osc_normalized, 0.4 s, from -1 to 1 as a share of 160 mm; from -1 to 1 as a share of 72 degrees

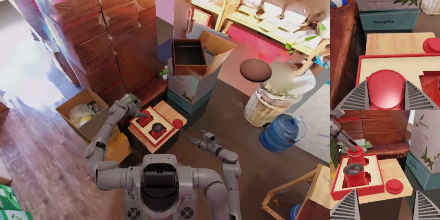R 382 -236 253, 73 47 -50, 53 -85 0, 100. L 624 138 159, 41 -44 -80, -73 -68 0, 64. Camera -191 -8 1383, 57 -2 -82, -1 -100 1

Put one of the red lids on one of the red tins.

[0.000, 0.000, 0.000, 0.000, 0.000, 0.000, -0.69, 0.002, 0.001, -0.013, 0.000, 0.000, 0.000, 0.01]
